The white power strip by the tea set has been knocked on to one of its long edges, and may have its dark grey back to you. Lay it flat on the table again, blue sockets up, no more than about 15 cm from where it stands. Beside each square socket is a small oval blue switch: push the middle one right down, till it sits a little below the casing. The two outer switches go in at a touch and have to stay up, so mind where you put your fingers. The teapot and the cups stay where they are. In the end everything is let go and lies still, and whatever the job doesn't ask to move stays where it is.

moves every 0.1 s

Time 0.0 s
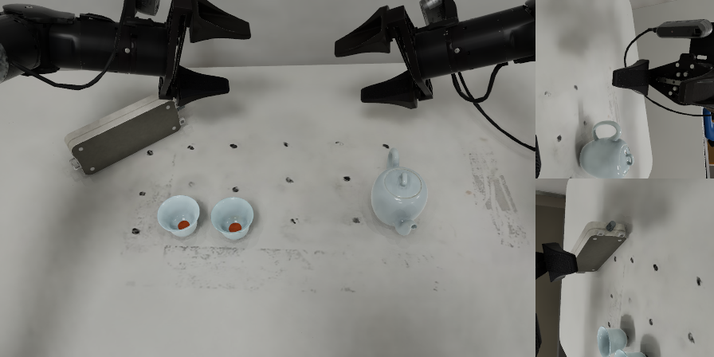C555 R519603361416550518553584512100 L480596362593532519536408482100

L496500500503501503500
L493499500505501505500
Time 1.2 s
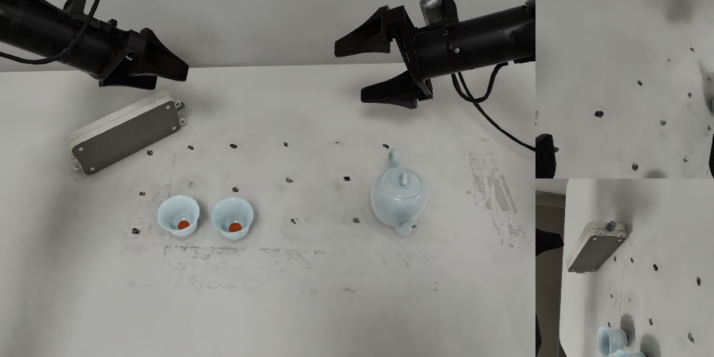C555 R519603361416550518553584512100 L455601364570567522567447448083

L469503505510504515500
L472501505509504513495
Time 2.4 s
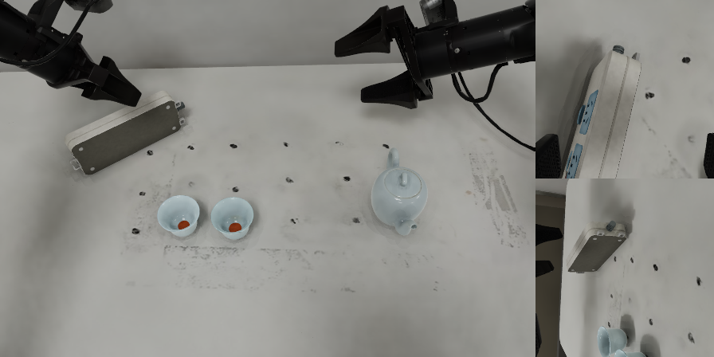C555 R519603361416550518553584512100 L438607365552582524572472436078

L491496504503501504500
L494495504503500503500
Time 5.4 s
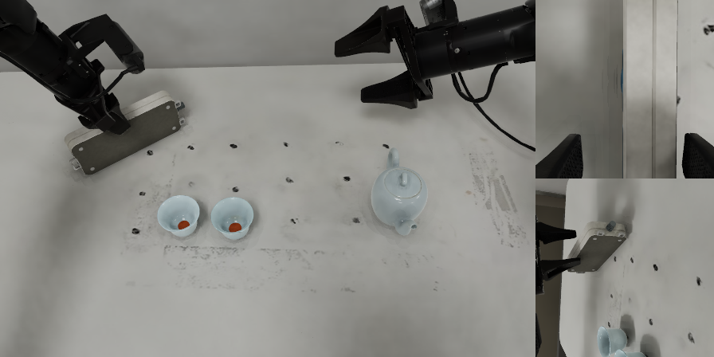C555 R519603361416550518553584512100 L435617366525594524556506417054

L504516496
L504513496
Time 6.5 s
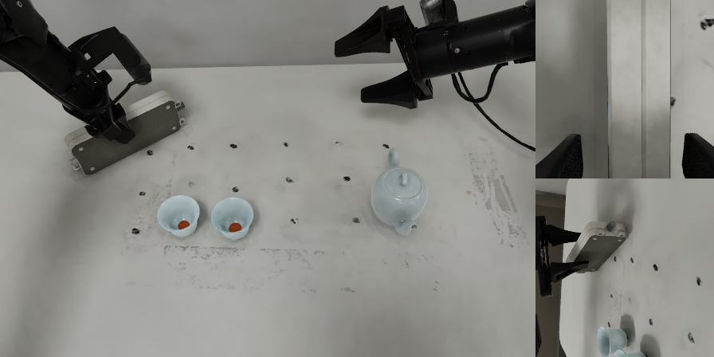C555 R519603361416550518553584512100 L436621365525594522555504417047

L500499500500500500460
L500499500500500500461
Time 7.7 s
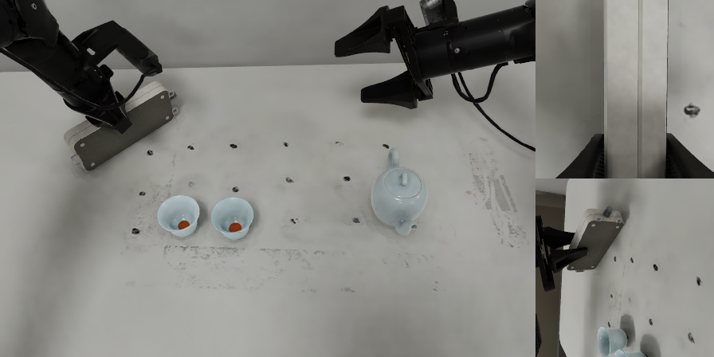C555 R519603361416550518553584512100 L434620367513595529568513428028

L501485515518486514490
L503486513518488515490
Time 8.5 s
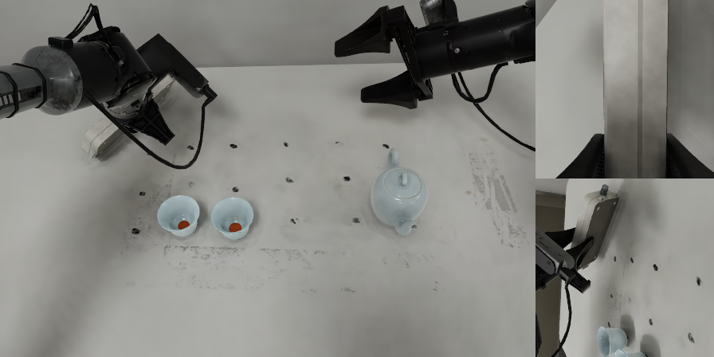C555 R519603361416550518553584512100 L438618370470576557565560454028

L503499506512494515490
L501499505510495514490
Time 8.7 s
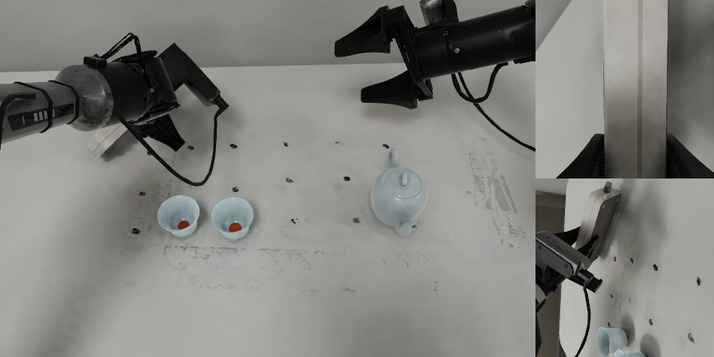C555 R519603361416550518553584512100 L440619371463570561560568459028

L499496504508496510490
L498498505506496506490
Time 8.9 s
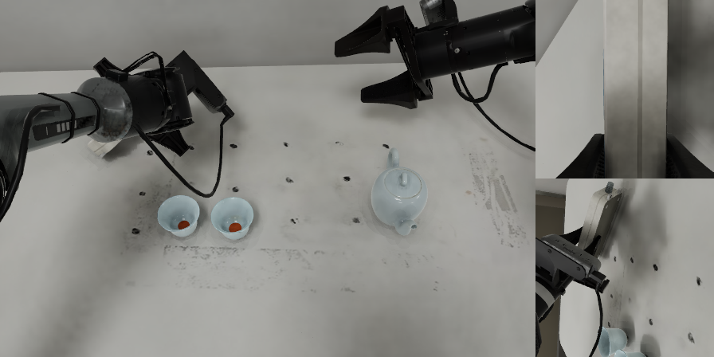C555 R519603361416550518553584512100 L441619370458566563557573461028

L498500505505497504490
L498502505505497504490
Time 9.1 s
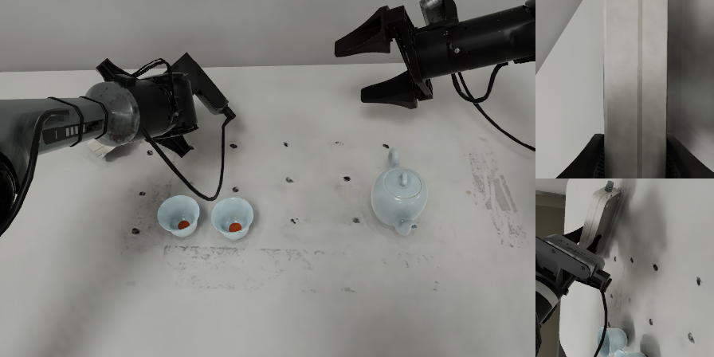C555 R519603361416550518553584512100 L441619371456563564555575463028

L498501504504497503490
L498500503503498501490
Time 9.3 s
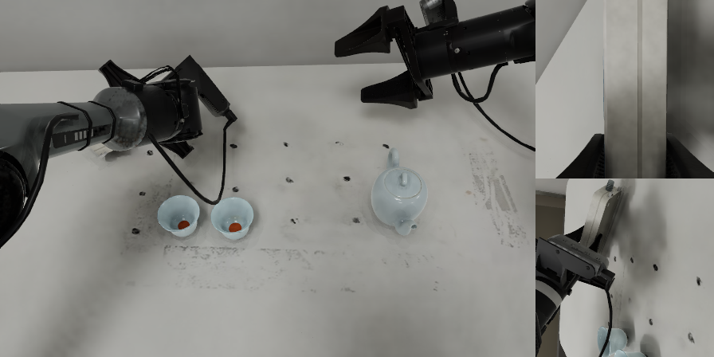C555 R519603361416550518553584512100 L441620371454561564553577464028

L498500503
L498500503
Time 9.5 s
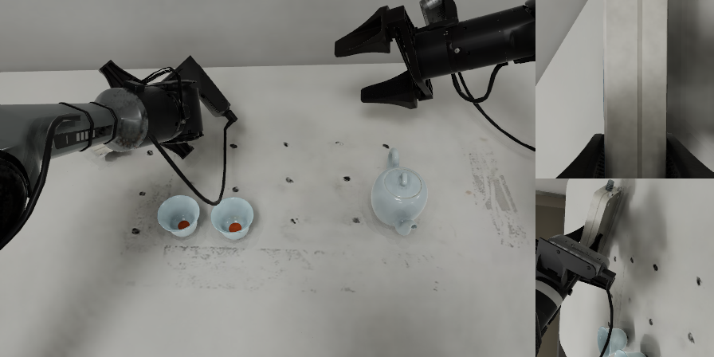C555 R519603361416550518553584512100 L441620371454561564553577465028

L498500503
L498500503
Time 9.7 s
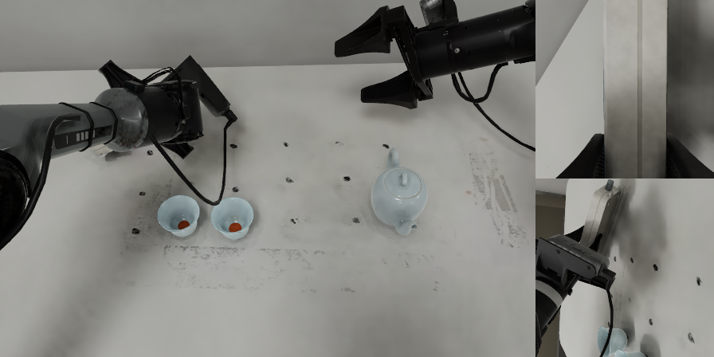C555 R519603361416550518553584512100 L441620371454561564553577465028

L499500502
L499500502
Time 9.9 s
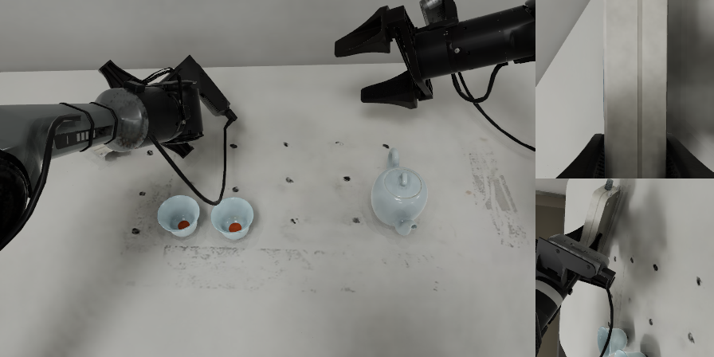C555 R519603361416550518553584512100 L441619371454561565554577466028

hold
hold
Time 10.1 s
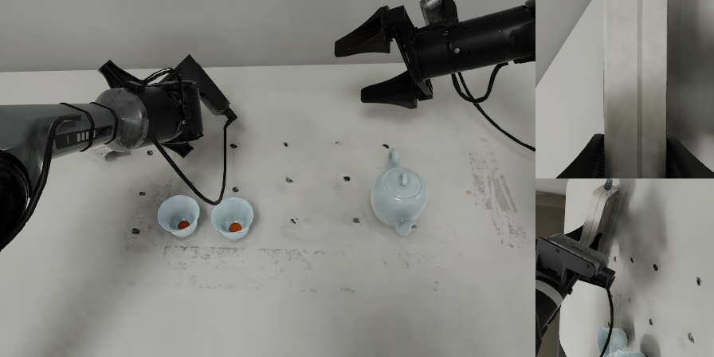C555 R519603361416550518553584512100 L441619371453560565554577466028

hold
L500502500500499500514
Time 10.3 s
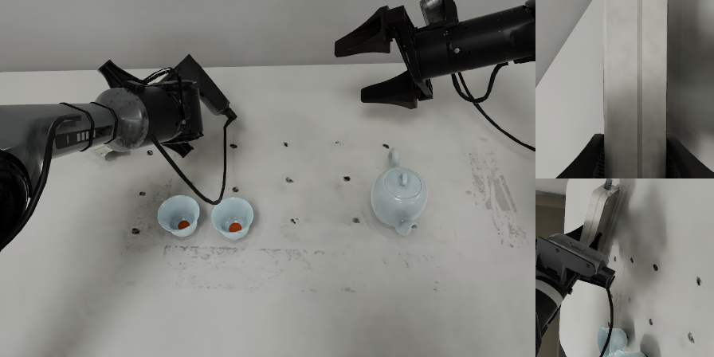C555 R519603361416550518553584512100 L441619371453560565554577467029

L501503499500499500506
L503506498499500499516
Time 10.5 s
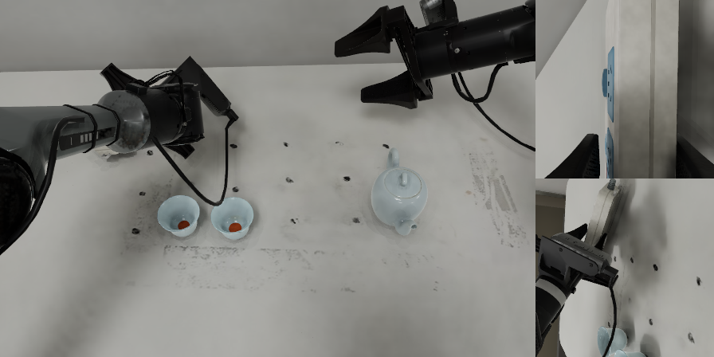C555 R519603361416550518553584512100 L441621371454561565555576467038

L504505496498500499511
L506501495498501499525
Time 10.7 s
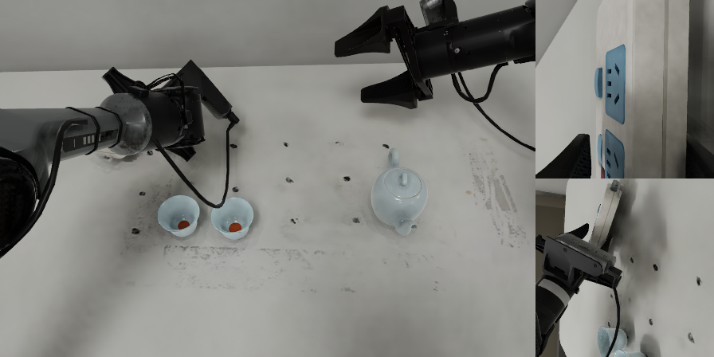C555 R519603361416550518553584512100 L441623371455562564556576466050

L508498494498500498519
L509496494498501499510
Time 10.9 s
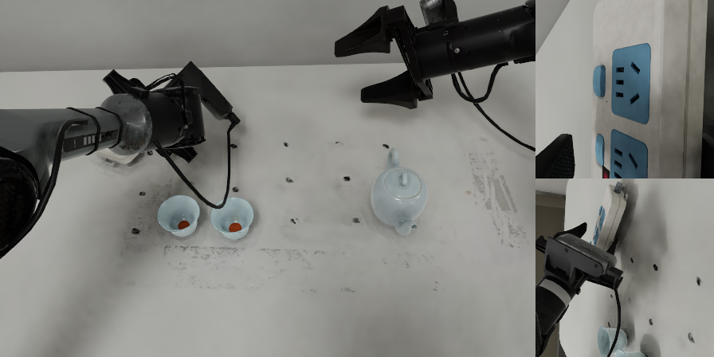C555 R519603361416550518553584512100 L442624371455563563558574466064

L511495493
L513493493499502500500
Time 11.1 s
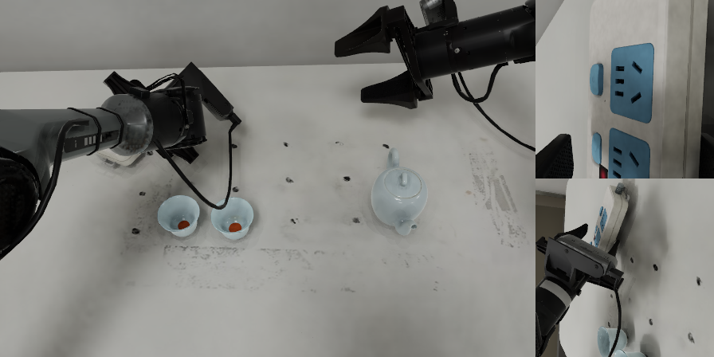C555 R519603361416550518553584512100 L442624370456564563558574466065

L515493492
L516486490
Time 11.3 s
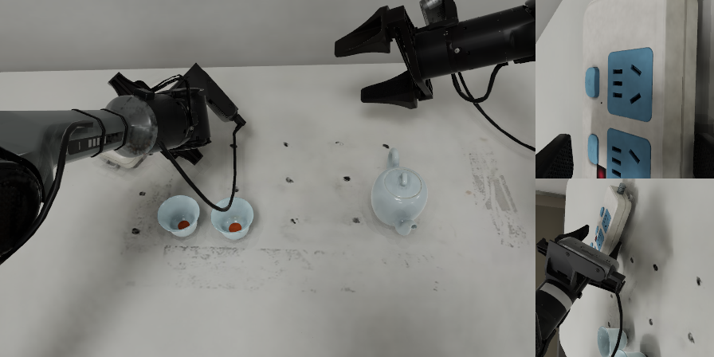C555 R519603361416550518553584512100 L444624370457564563558573465065

L516479489
L508473491499501499478
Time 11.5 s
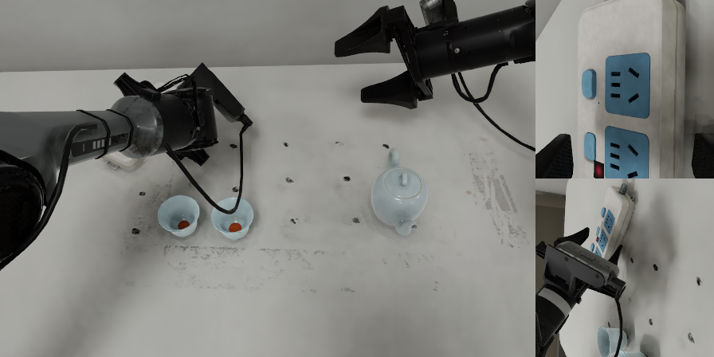C555 R519603361416550518553584512100 L447622368458565563559573465060

L500469495500501498478
L489473500500501495470
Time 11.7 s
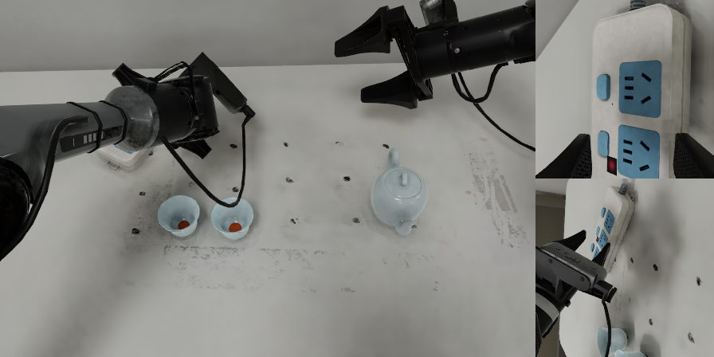C555 R519603361416550518553584512100 L447618368459565564561572466040

L482480502499502494479
L484488501499502495490
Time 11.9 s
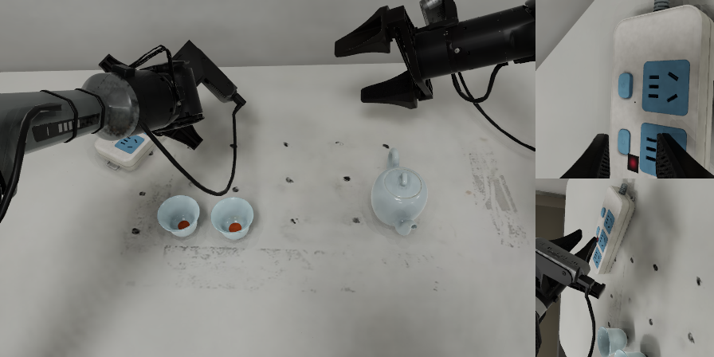C555 R519603361416550518553584512100 L444615370462567564564569466025

L485493501499502496482
L487496501499503497483
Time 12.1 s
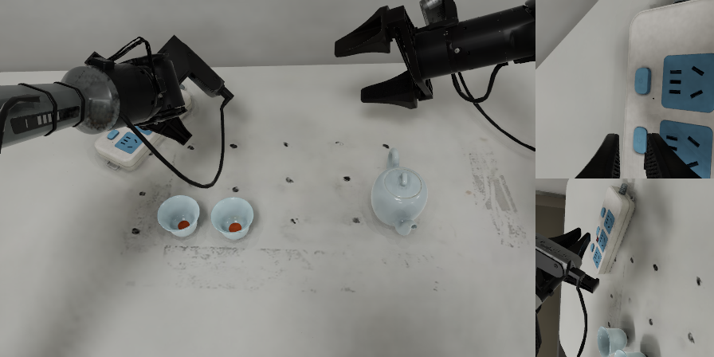C555 R519603361416550518553584512100 L441615370463568564566567467010

L490497501499503497493
L492496501499503497500
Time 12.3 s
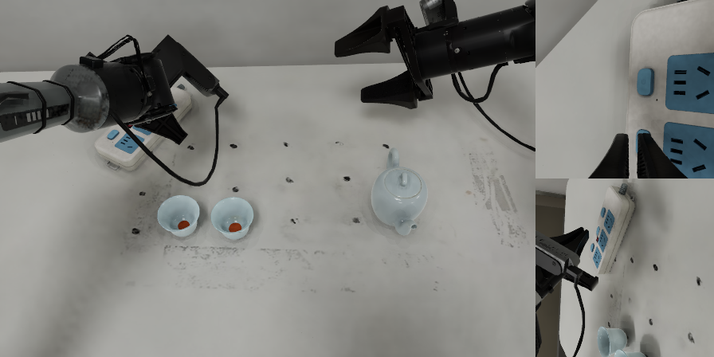C555 R519603361416550518553584512100 L439616371466569564567565466005

L492495500499502498500
L493496500499502498495
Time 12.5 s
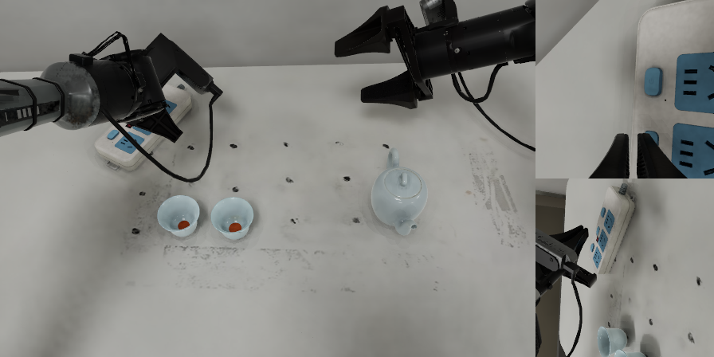C555 R519603361416550518553584512100 L438616372467570564569564466003

L494497499499503499495
L494498499500503499500
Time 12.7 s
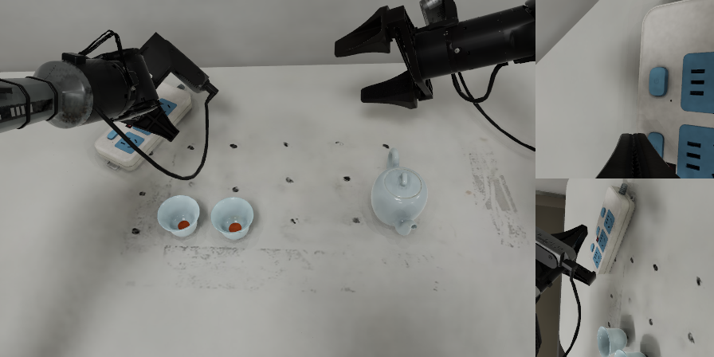C555 R519603361416550518553584512100 L436617372468570564570563465000

L495497499
L498495498
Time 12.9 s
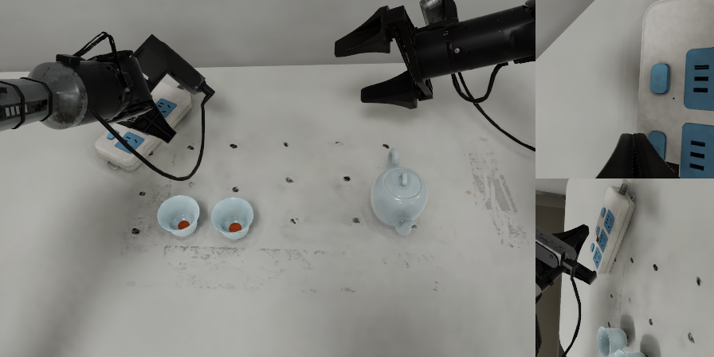C555 R519603361416550518553584512100 L435618373469571564570562465000

L500493498
L500493497
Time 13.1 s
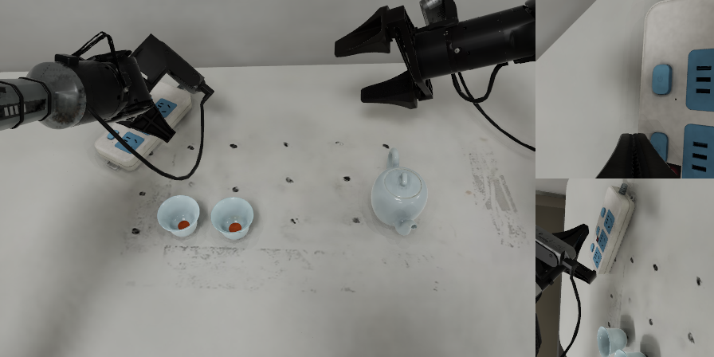C555 R519603361416550518553584512100 L435618373470571564570562465000

L500493497
L500493497
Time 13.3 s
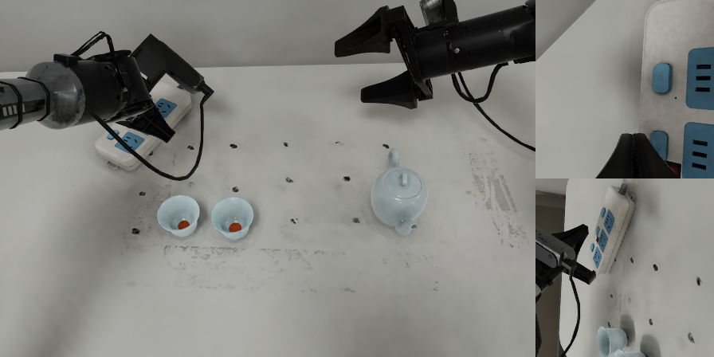C555 R519603361416550518553584512100 L435617373470570564570562465000

L500494498
L501496499
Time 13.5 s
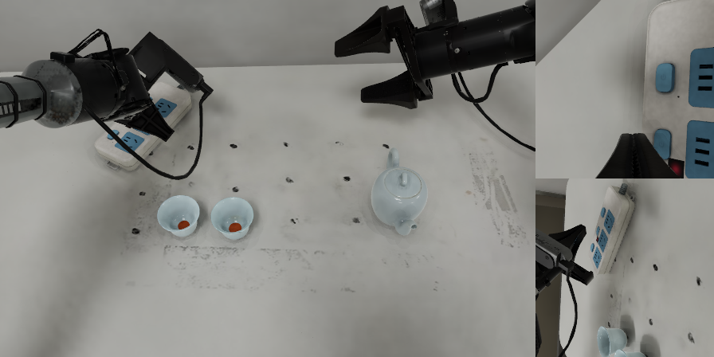C555 R519603361416550518553584512100 L435616372470570565570562465000

L501499499
L500500499
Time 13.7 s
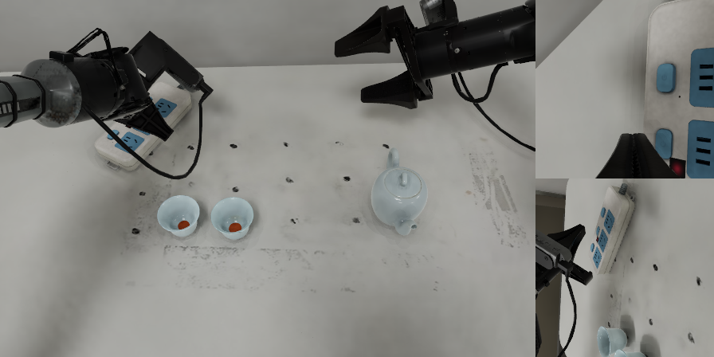C555 R519603361416550518553584512100 L435616372470570565569563464000

hold
hold
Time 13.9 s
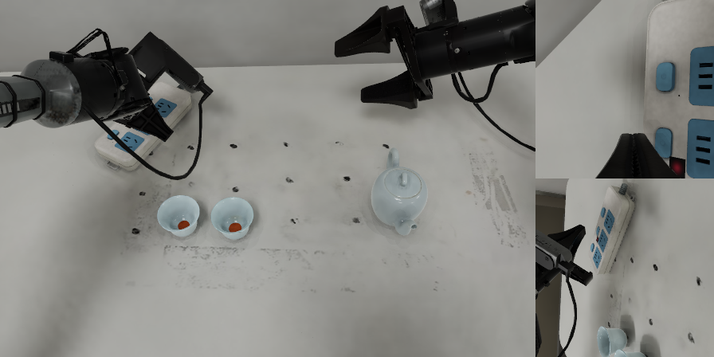C555 R519603361416550518553584512100 L435616372470570565569563464000

hold
L500505501
L500510502
L500514502
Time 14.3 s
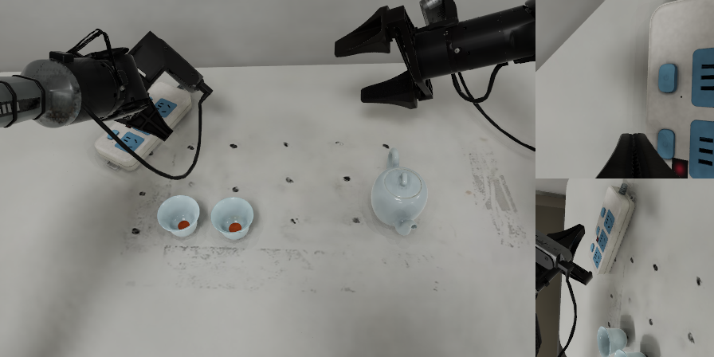C555 R519603361416550518553584512100 L435616373470570565569563464000

L500519501
L501520501
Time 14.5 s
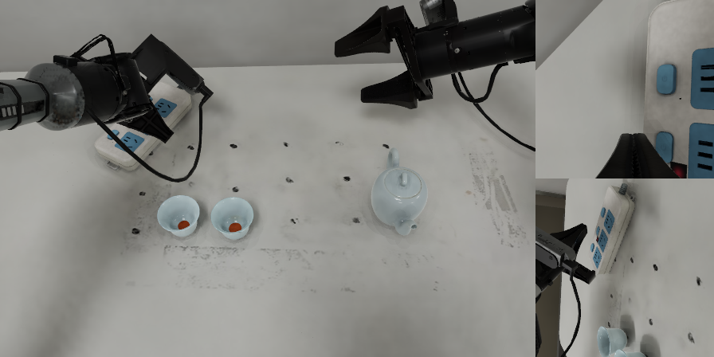C555 R519603361416550518553584512100 L435618373469569565568564465000

L501518500
L501515499
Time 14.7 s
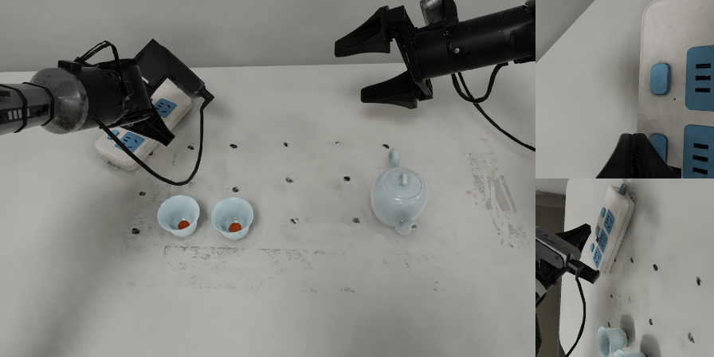C555 R519603361416550518553584512100 L435619373469569565568564465000

L501513499
L501513499
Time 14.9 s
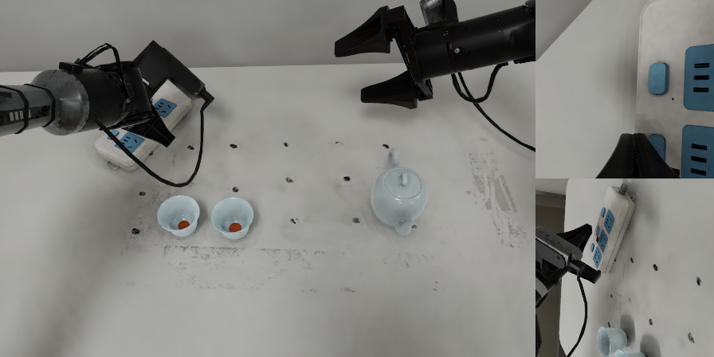C555 R519603361416550518553584512100 L435620373469569566568564465000

L501514499
L501517497
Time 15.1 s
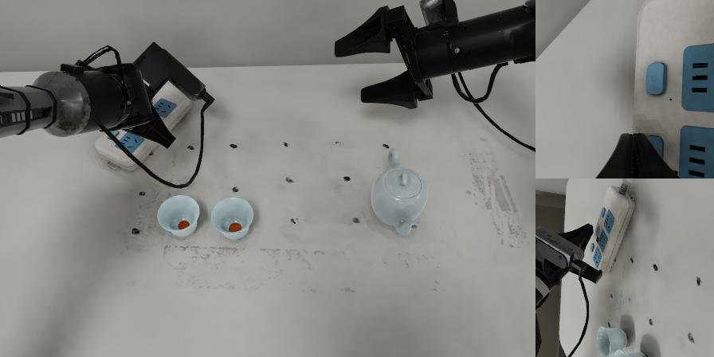C555 R519603361416550518553584512100 L435621373469569566568564465000

L501519495
L500517495
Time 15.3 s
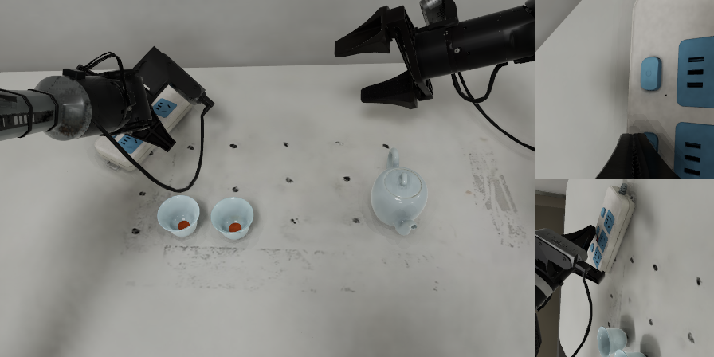C555 R519603361416550518553584512100 L435622372469569565568564465000

L500516495
L500515496
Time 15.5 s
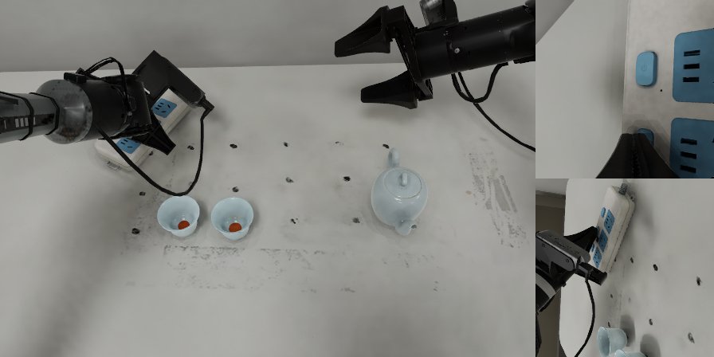C555 R519603361416550518553584512100 L435623372469569566568564465000

L500517495
L500518494
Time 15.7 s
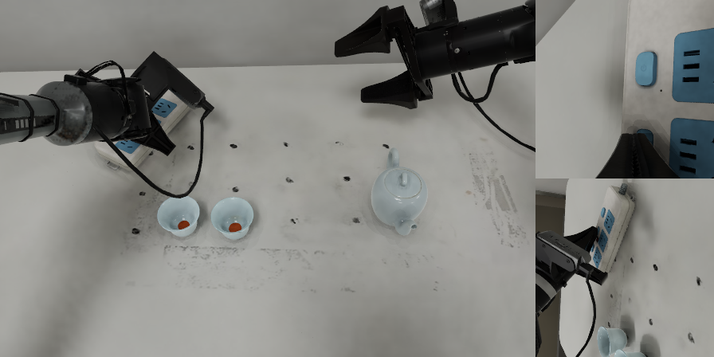C555 R519603361416550518553584512100 L435623372470568566568564465000

L500520492497499498500
L500521492497499498500
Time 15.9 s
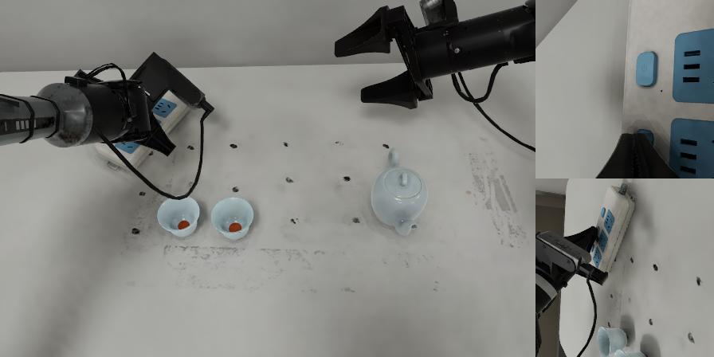C555 R519603361416550518553584512100 L435623372469568567568565466000

L500520492497499499500
L501520492496500499500
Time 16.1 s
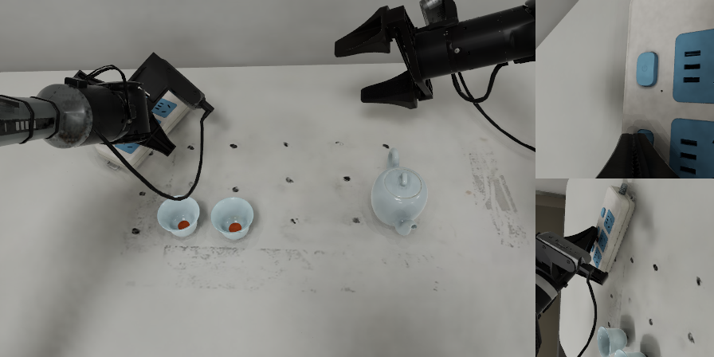C555 R519603361416550518553584512100 L435623372470567567569565466000

L501520492496500499500
L500520492496500499500
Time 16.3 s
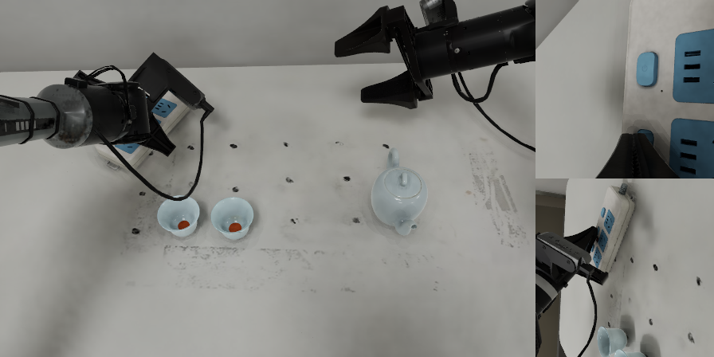C555 R519603361416550518553584512100 L435623372470567567569565466000

L500520492496500499500
L501519493496500499500
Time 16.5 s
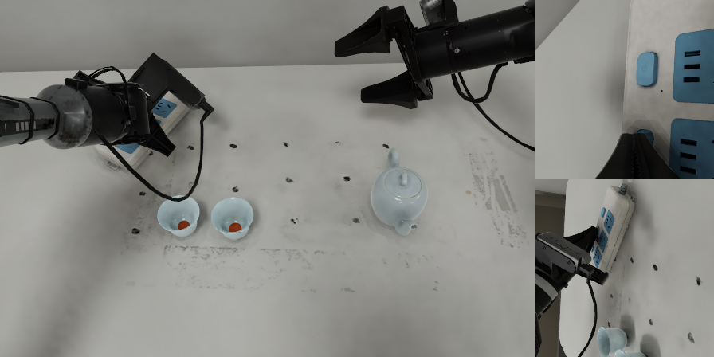C555 R519603361416550518553584512100 L435623372470567568568565467000

L501519493496500499500
L501519492496500499500
L502505498496500499500
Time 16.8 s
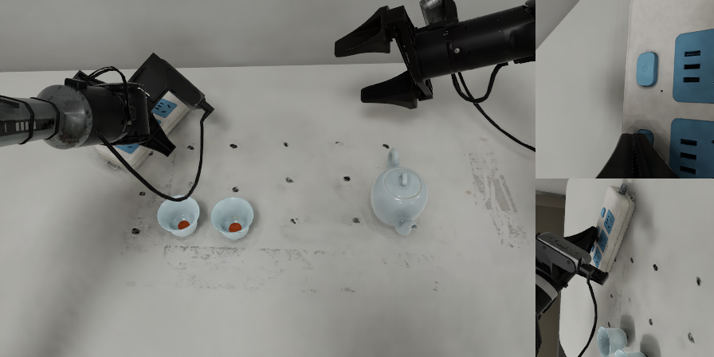C555 R519603361416550518553584512100 L435623372470567568568565466000

L503492504496499499500
L503481502496500499514
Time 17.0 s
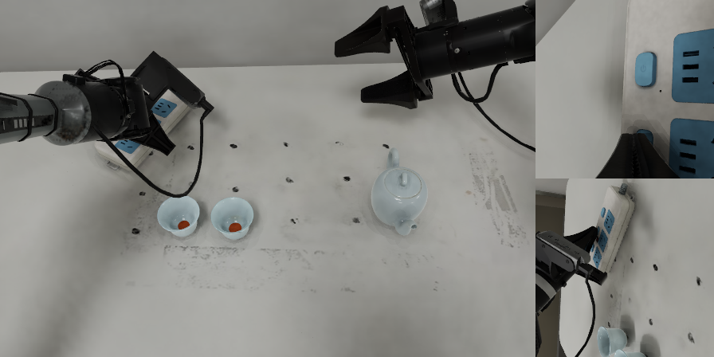C555 R519603361416550518553584512100 L435623372470570565569563464002

L503471500498499499507
L501468500500499499520
